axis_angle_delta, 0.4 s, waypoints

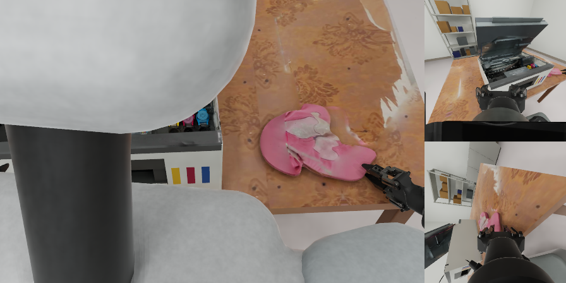R 454 -395 20, 67 57 -48, -27 -42 -87, 31. L 299 325 233, 79 -24 -56, -28 -96 2, 89. Camera -119 -109 1028, 52 5 -85, 9 -100 0

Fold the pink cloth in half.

right position: 0.8 1.1 0.1; rotation: -0.48 -0.66 0.58 0.1; gripper: 3.0
